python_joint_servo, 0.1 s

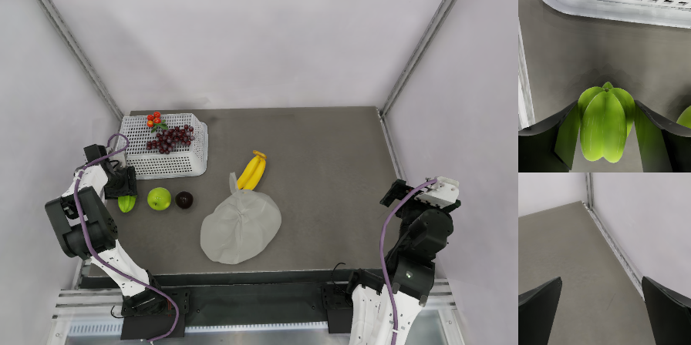R joints -27 26 45 -26 -1 -1, 213 -408 316, 89 -43 -13, -43 -90 1, 86. L joints 23 110 73 -34 5 15, 359 456 33, 32 5 -94, 14 -99 0, 54. Camera -90 -1 969, 49 -2 -87, -3 -100 1
right.servo_j([-0.465, 0.449, 0.794, -0.454, -0.020, -0.010])
right.gripper.move(0.086)
left.servo_j([0.405, 1.914, 1.281, -0.602, 0.083, 0.256])
left.gripper.move(0.054)

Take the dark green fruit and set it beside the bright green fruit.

right.servo_j([-0.465, 0.448, 0.794, -0.456, -0.020, -0.010])
right.gripper.move(0.087)
left.servo_j([0.403, 1.921, 1.276, -0.598, 0.085, 0.254])
left.gripper.move(0.020)
